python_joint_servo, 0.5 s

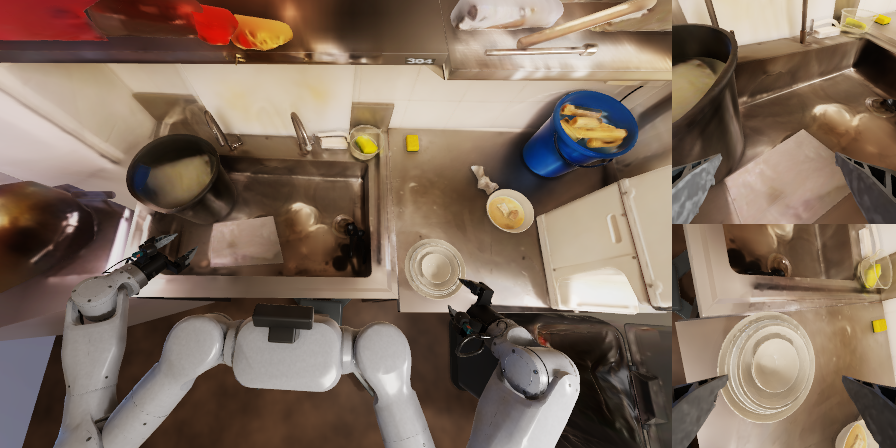R joints -11 71 21 -128 41 -27 71, 138 -415 410, 58 21 -79, 82 -15 56, 82. L joints -2 54 6 -127 -62 23 -46, 254 393 332, 74 -33 -58, -41 -91 0, 83. Camera 89 -96 1140, 30 2 -95, 6 -100 0
right.servo_j([-0.196, 1.244, 0.374, -2.227, 0.712, -0.468, 1.245])
right.gripper.move(0.082)
left.servo_j([-0.029, 0.940, 0.099, -2.225, -1.075, 0.408, -0.796])
left.gripper.move(0.083)

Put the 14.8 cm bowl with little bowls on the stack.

right.servo_j([-0.207, 1.248, 0.374, -2.226, 0.713, -0.470, 1.242])
right.gripper.move(0.083)
